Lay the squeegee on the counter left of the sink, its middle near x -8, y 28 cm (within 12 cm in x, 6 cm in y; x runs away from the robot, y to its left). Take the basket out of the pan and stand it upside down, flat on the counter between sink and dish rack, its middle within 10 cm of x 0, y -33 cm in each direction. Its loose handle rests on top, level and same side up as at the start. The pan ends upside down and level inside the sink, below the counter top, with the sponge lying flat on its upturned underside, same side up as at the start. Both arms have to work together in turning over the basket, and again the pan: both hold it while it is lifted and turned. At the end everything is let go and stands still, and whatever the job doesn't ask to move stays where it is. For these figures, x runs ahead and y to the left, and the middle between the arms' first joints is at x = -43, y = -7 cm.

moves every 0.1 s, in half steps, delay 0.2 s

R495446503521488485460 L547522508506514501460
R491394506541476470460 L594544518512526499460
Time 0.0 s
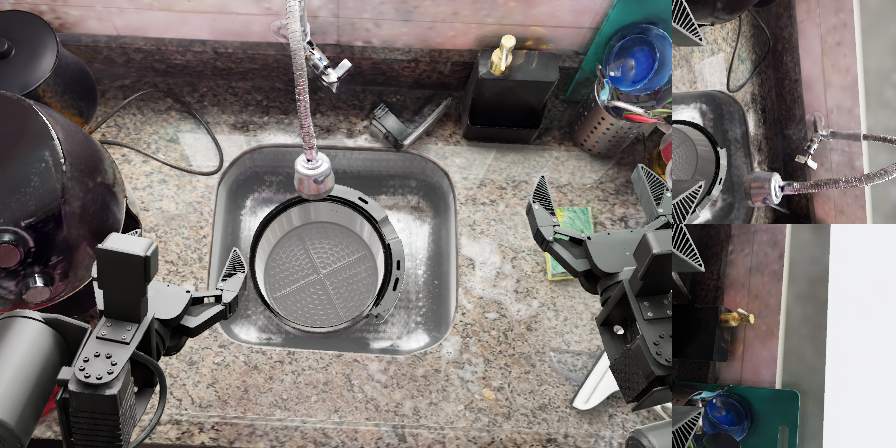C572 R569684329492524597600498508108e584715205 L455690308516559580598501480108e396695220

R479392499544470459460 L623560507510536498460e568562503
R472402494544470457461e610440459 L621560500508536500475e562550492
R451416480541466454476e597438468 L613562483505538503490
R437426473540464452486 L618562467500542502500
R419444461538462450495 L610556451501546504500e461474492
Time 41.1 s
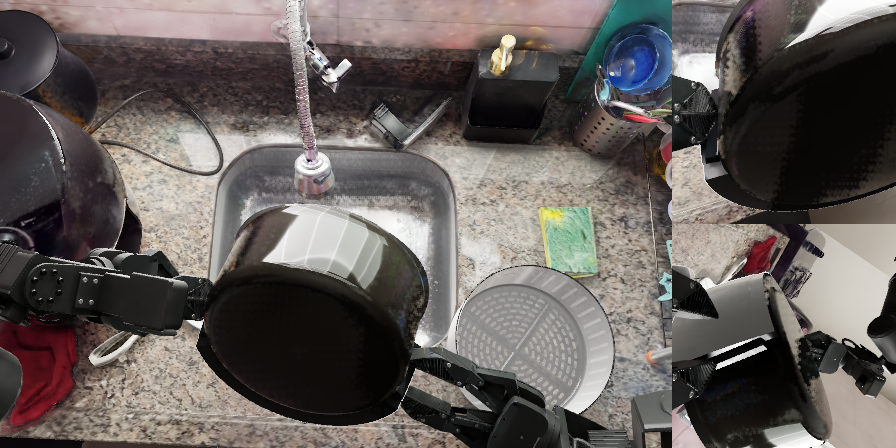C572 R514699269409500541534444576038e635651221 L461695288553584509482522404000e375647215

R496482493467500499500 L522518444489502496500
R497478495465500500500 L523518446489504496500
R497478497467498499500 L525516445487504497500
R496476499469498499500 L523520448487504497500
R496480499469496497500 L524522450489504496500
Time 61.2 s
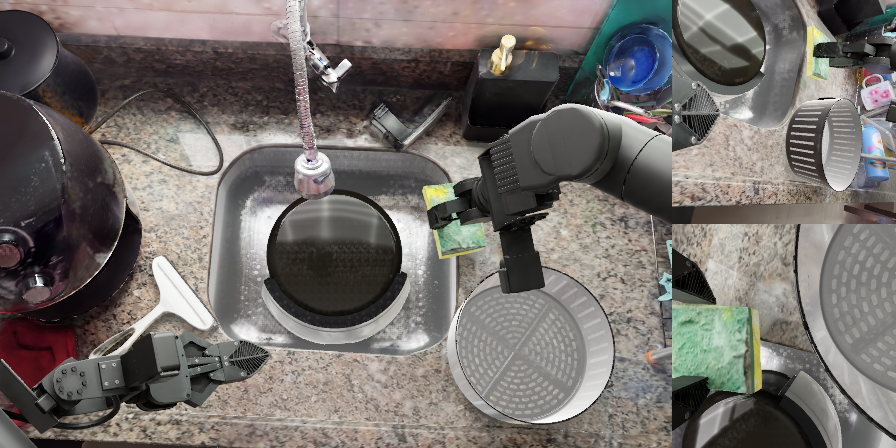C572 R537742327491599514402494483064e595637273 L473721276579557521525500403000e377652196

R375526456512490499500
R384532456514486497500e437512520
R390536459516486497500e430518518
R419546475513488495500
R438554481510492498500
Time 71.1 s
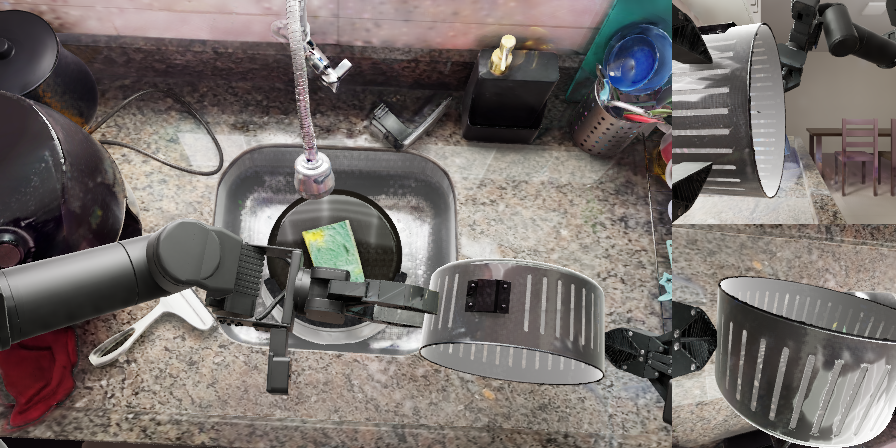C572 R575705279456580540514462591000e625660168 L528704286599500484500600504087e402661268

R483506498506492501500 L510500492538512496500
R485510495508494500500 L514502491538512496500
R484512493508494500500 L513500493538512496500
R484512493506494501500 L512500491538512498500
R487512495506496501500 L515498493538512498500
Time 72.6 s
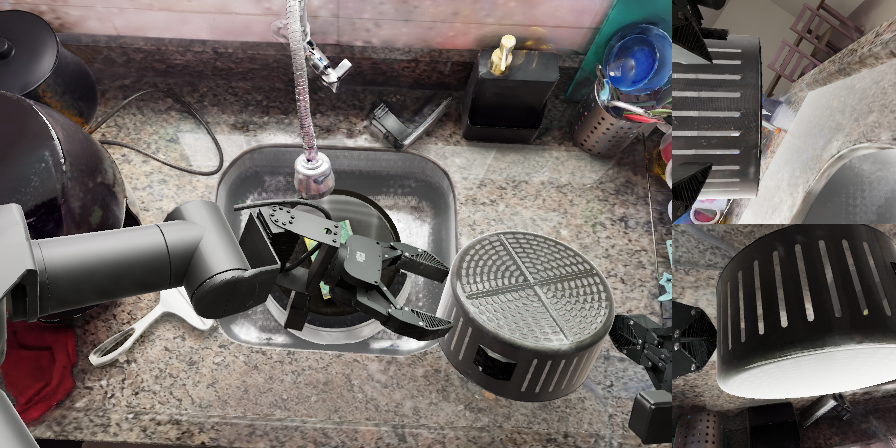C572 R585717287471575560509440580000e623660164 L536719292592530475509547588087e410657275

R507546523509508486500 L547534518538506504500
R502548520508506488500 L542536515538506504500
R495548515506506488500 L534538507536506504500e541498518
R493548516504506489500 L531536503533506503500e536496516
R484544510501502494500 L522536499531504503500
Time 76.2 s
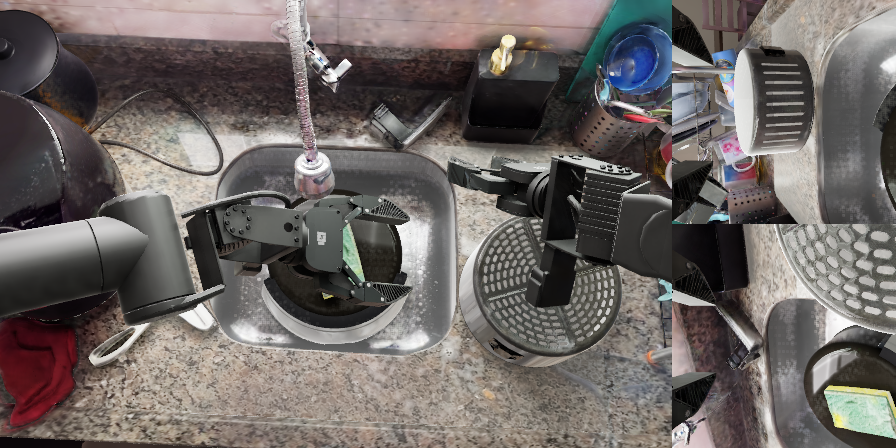C572 R538714340464577553407470480062e619630253 L521709305587548502500496600085e398638267

R432572581523440472500
R434574582529440475500
R463550545517466486500
R492524510503494495500
R502504502
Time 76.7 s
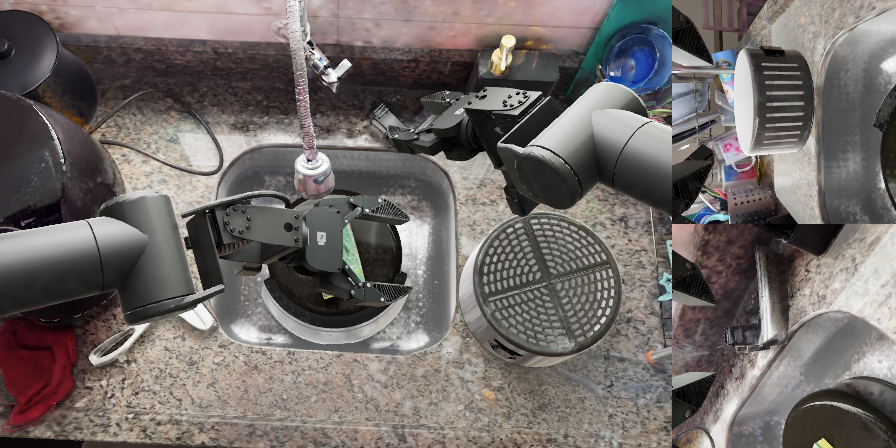C572 R520728361455576546427499432062e592631274 L521709305587548502500496600085e398638267

hold
hold
hold
R514500497
R525500492
R511526504
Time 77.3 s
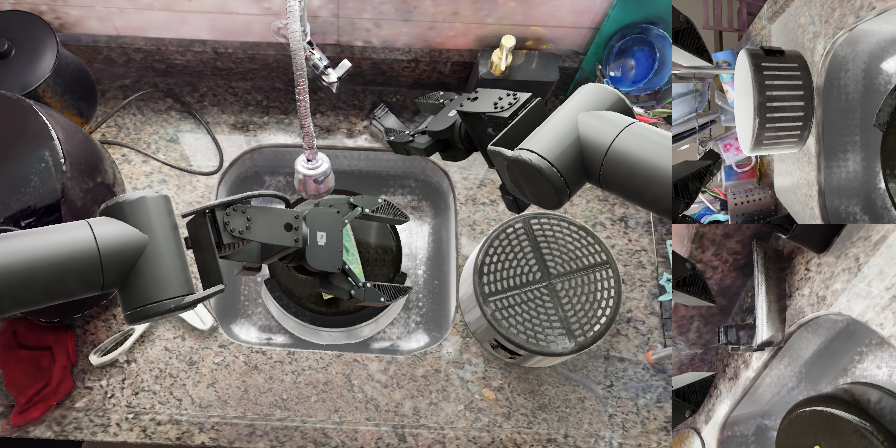C572 R520729361456577546428500431062e589634276 L521709305587548502500496600085e398638267

R488552519
R476564520
R475562518
R480550519
R479544517
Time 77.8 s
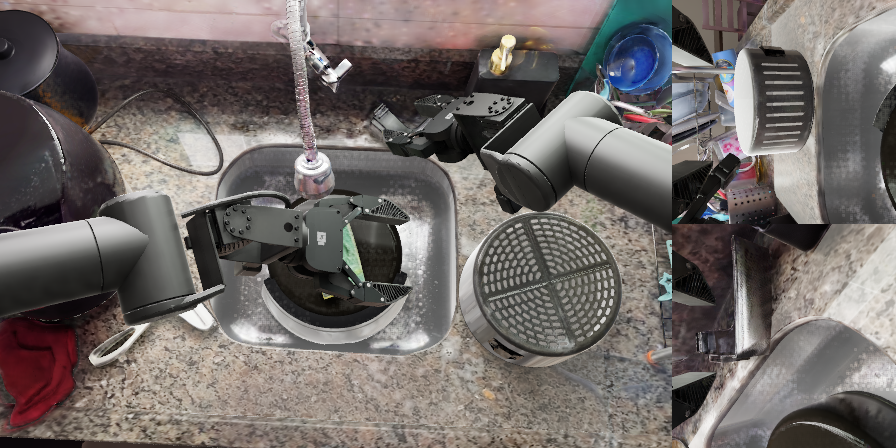C572 R520738365456576547427500431062e586639277 L521709305587548502500496600085e398638267

R488526509
R494512499
hold
hold
hold
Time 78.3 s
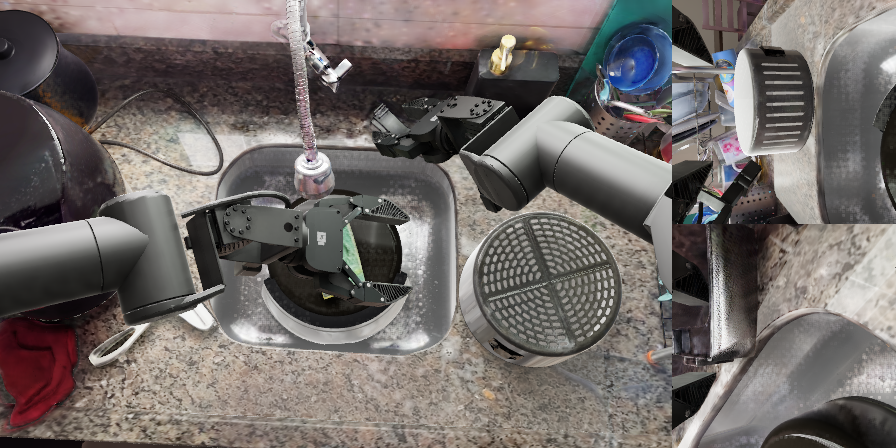C572 R517745368456577547427500431062e580645279 L521709305587548502500496600085e398638267

R498498500500500500461
R498498500500502500461
R498500500500500500470
R498500498500500500488
R498466492500500500488
R501432487500502500488
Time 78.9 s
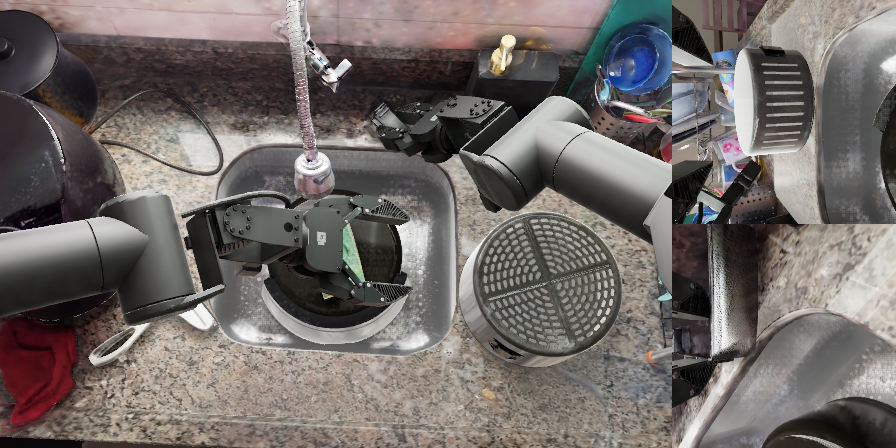C572 R516745368456577547427500432036e581644279 L521709305587548502500496600085e398638267

R514412480502504502490
R524414470502506502490
R545428443500512500490
R554432429500514502490
R565440416500516502490
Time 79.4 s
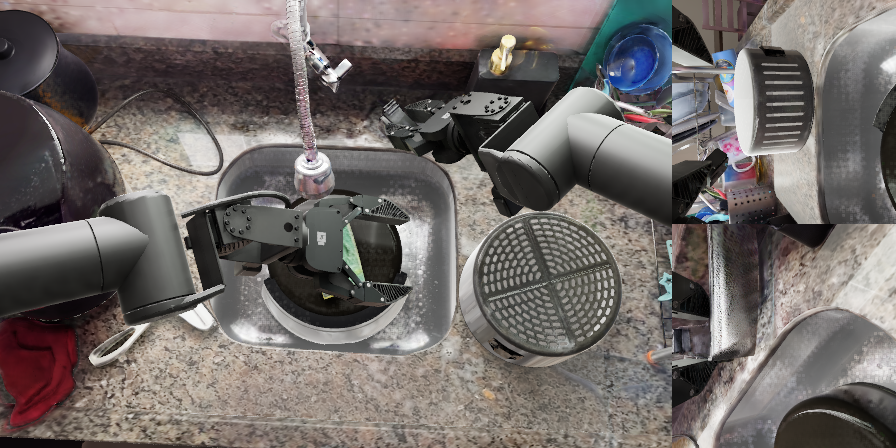C572 R520730361458577548425500434036e591633275 L521709305587548502500496600085e398638267

R572442410500518502490
R573446404500516502490
R573444406500518502490
R571450406500518502490e580484400
R567456405500516502490e574498393
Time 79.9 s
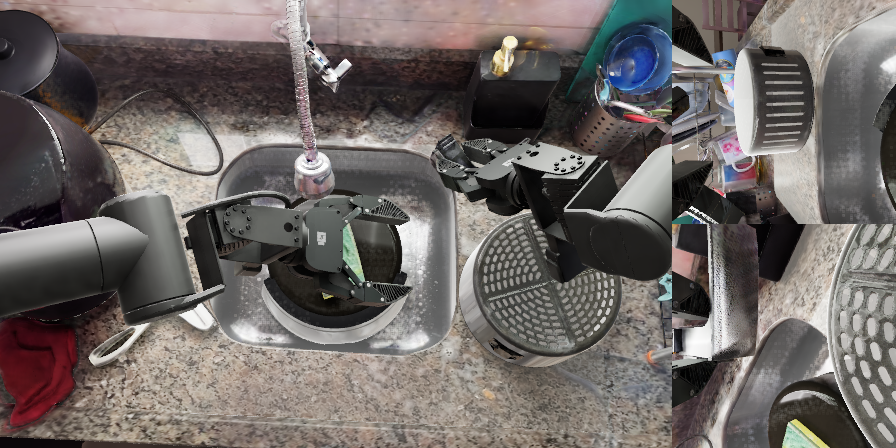C572 R537717339466577554416500446036e614625257 L521709305587548502500496600085e398638267

R562478402500514500490
R556496401500514502490
R543520410500510502490
R533532421500508502490
R520538444
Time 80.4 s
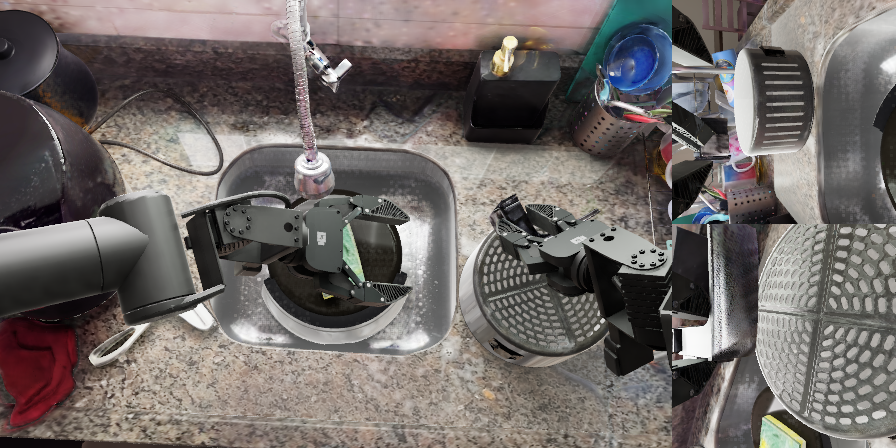C572 R554712315474577558409501458036e632629232 L521709305587548502500496600085e398638267

R511536465
R505522485
R500510490
R498500498
hold
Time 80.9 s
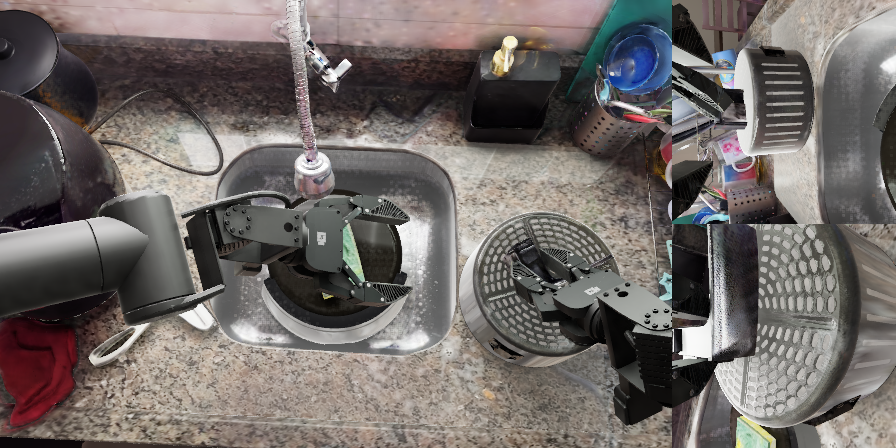C572 R558719305475577559408501460036e636639220 L521709305587548502500496600085e398638267

R498500498500502502528
R498500498500502502528
R500500498500500500523
R502500500500500500509
hold
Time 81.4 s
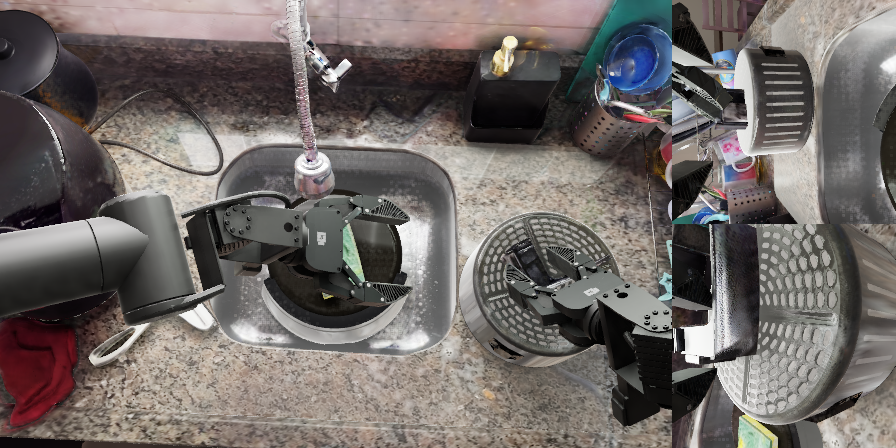C572 R558719305475577559408500461060e636639219 L521709305587548502500496600085e398638267

hold
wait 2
R503476493
R505452487
R507428486
R510420488
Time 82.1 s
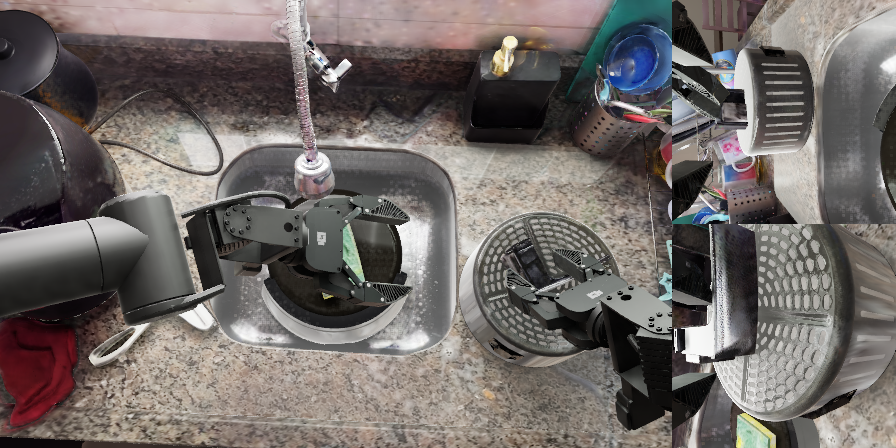C572 R558717303475577558408499461063e637640217 L521709305587548502500496600085e398638267

R509412486
R511406483
R507438494
R503474505
hold
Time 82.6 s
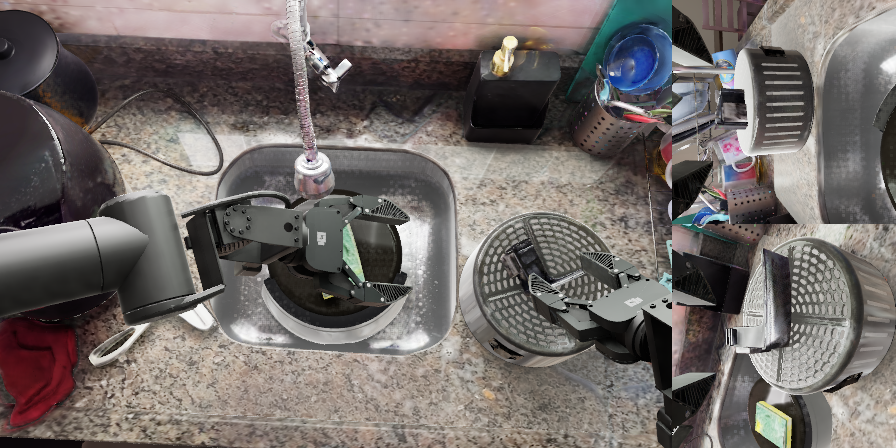C572 R560699297474577558408499460063e638644210 L521709305587548502500496600085e398638267

hold
hold
hold
hold
hold
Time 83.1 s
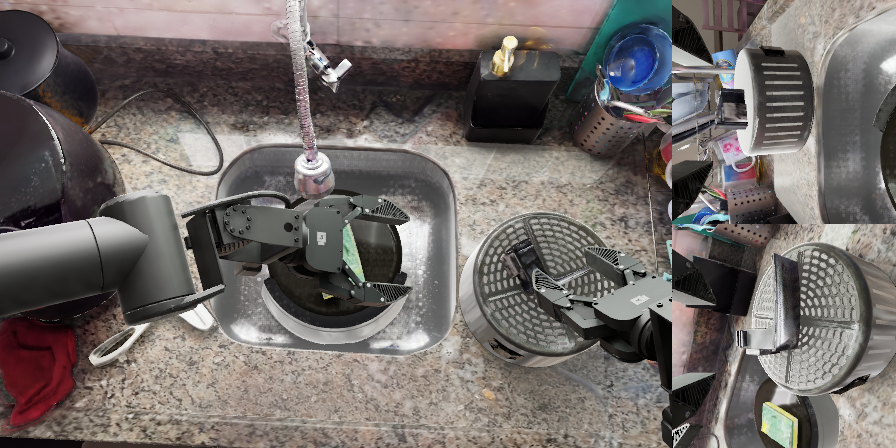C572 R561697298475577559408500461063e638644210 L521709305587548502500496600085e398638267

hold
hold
hold
hold
hold
